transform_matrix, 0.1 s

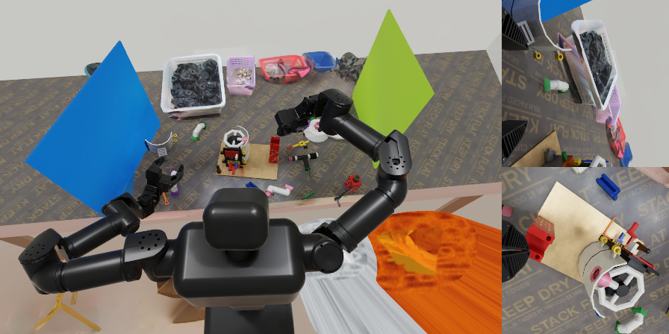R 529 -171 228, 13 41 -90, 88 37 29, 0. L 442 290 161, 92 -24 -29, -30 -94 -18, 77. Camera -167 -34 1178, 49 0 -87, -3 -100 -1
right matrix: -0.456 0.880 0.129 0.529 0.834 0.373 0.407 -0.171 0.310 0.293 -0.904 0.228; gripper: 0.000
left matrix: 0.232 -0.303 0.925 0.442 -0.255 -0.936 -0.242 0.290 0.939 -0.179 -0.294 0.161; gripper: 0.077

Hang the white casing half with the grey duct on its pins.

right matrix: -0.459 0.879 0.130 0.514 0.835 0.377 0.402 -0.197 0.304 0.293 -0.906 0.228
left matrix: 0.269 -0.224 0.937 0.449 -0.226 -0.960 -0.165 0.297 0.936 -0.167 -0.309 0.150
